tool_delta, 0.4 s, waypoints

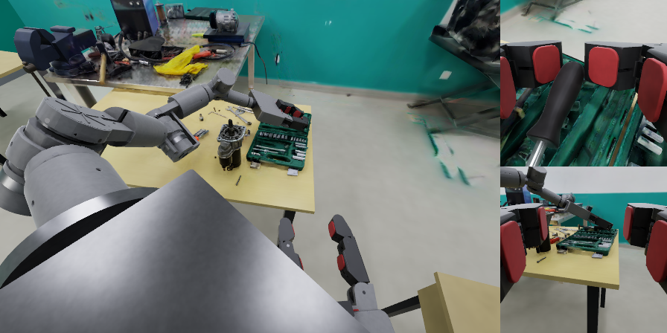R 138 469 234, -6 -3 100, 100 1 6, 106. L 256 615 838, 86 46 23, 23 4 -97, 2. Base. Head 46 48. Camera 675, 0 75 67, 100 0 0

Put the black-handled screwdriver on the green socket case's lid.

R500500500500500500499 L495499502500500500498 B500500500
